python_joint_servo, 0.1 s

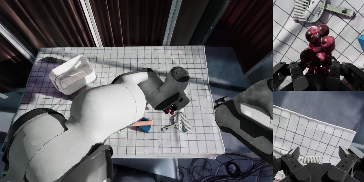R joints 17 -9 -40 -151 -10 143 11, 392 -404 158, 0 0 -100, -94 -34 0, 85. L joints -23 35 -18 -107 18 140 48, 491 -163 70, 2 0 -100, -58 81 -1, 42. Camera 212 -17 869, 40 1 -91, 1 -100 -1
right.servo_j([0.303, -0.165, -0.703, -2.639, -0.179, 2.503, 0.194])
right.gripper.move(0.085)
left.servo_j([-0.399, 0.617, -0.319, -1.861, 0.307, 2.441, 0.833])
left.gripper.move(0.042)

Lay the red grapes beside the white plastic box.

left.servo_j([-0.379, 0.584, -0.338, -1.891, 0.288, 2.425, 0.853])
left.gripper.move(0.002)
